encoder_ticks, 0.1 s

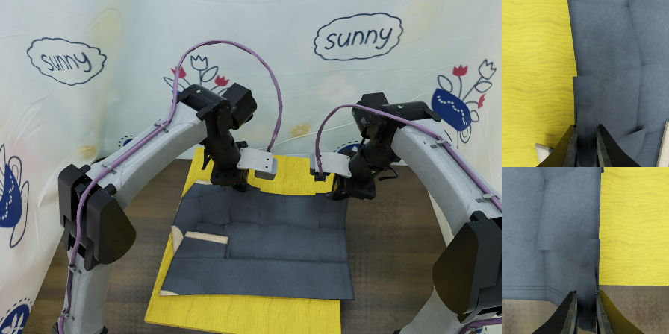R joints 12 99 92 -78 -18 -73, 316 -192 194, 2 31 -95, 100 -8 -1, 12. L joints -36 122 123 -82 15 58, 333 18 191, -4 -29 -96, -100 9 1, 11. Camera -82 -17 807, 60 2 -80, 4 -100 0
2181,3178,3093,1166,1849,1222,12,1644,3441,3446,1114,2221,2712,11

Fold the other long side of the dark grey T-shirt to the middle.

2181,3178,3093,1166,1849,1222,0,1643,3440,3442,1120,2220,2710,0
